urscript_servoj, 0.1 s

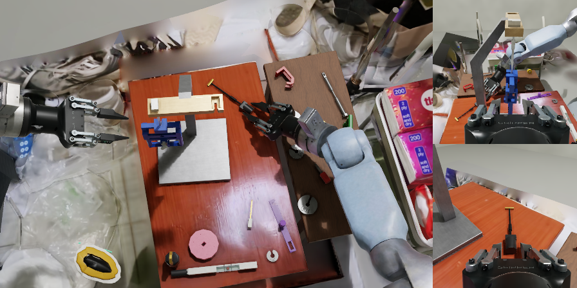R joints -41 71 11 51 5 0 -36, 598 -141 14, 60 58 -55, 70 -72 1, 32. L joints -2 -34 46 -75 -48 -5 69, 485 134 308, -5 -87 -50, -100 6 0, 38. Camera 108 6 1352, 30 -4 -95, -13 -99 0
servoj([-0.7199, 1.2310, 0.1836, 0.8927, 0.0791, -0.0085, -0.6302]) # right
rq_move(177) # right
servoj([-0.0320, -0.6009, 0.7947, -1.3028, -0.8392, -0.0875, 1.2118]) # left
rq_move(162) # left

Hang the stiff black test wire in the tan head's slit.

servoj([-0.7137, 1.2353, 0.1813, 0.8792, 0.0771, -0.0031, -0.6292]) # right
rq_move(175) # right
